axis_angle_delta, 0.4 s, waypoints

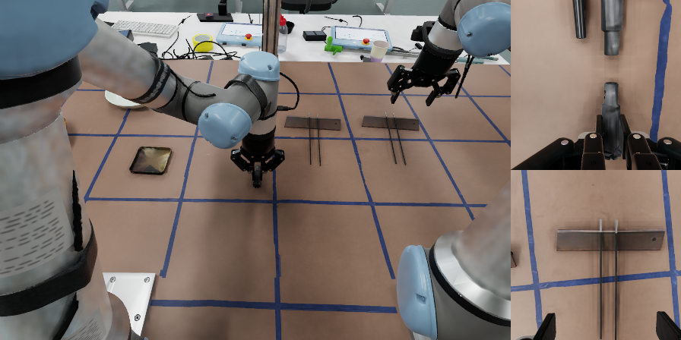R 544 -362 143, 12 -1 -99, -9 -100 0, 89. L 381 42 22, 0 0 -100, 1 -100 0, 17. Camera -90 41 591, 65 1 -76, 2 -100 1

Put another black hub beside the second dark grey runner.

right position: 0.0 0.0 0.0
left position: -0.1 0.3 4.2; rotation: 0.05 1.00 -0.01 0.5; gripper: 3.2
